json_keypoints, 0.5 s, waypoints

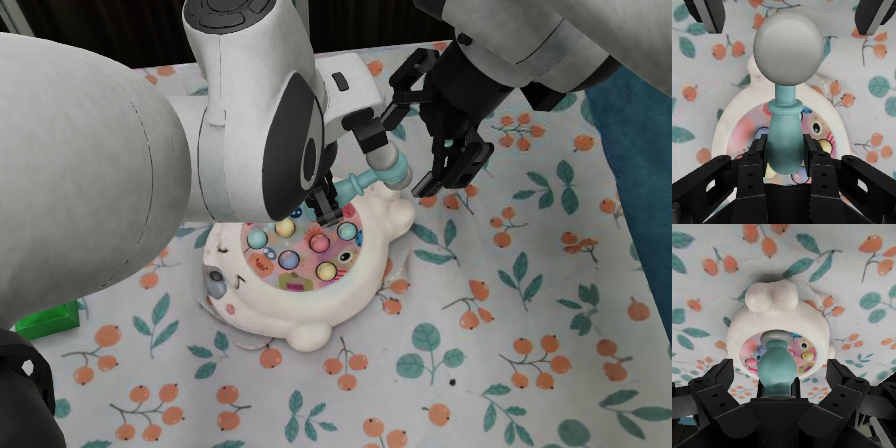R 513 -146 158, -12 49 -86, -97 -24 0, 85. L 493 -55 121, 3 -19 -98, -97 -24 2, 30. Camera 93 -14 834, 46 -6 -89, -14 -99 0
{"right": {"points": [527.6, -205.4, 262.0, 564.2, -134.1, 158.5, 462.5, -158.8, 158.4]}, "left": {"points": [489.6, -31.5, 238.7, 468.7, -60.5, 121.4, 517.5, -48.6, 120.6]}}

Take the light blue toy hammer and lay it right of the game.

{"right": {"points": [528.6, -206.5, 261.2, 565.3, -135.3, 157.6, 463.5, -159.9, 157.6]}, "left": {"points": [493.0, -44.1, 242.9, 485.7, -70.4, 125.7, 505.2, -65.8, 125.1]}}
